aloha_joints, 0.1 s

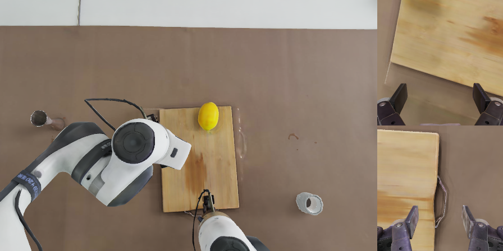R joints 16 -7 32 -142 6 137 128, 307 -57 65, 1 2 -100, -99 -11 -1, 63. L joints 0 15 -39 -114 14 132 29, 527 77 92, 9 -5 -99, -94 -33 -7, 88. Camera 462 12 856, 14 -2 -99, 0 -100 2
[0.007, 0.269, -0.674, -1.991, 0.236, 2.312, 0.504, 1.00, 0.275, -0.130, 0.561, -2.483, 0.113, 2.394, 2.229, 0.71]

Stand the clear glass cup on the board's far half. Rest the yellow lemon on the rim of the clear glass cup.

[-0.039, 0.280, -0.653, -1.976, 0.234, 2.352, 0.322, 1.00, 0.293, -0.285, 0.477, -2.584, 0.248, 2.340, 2.034, 1.00]
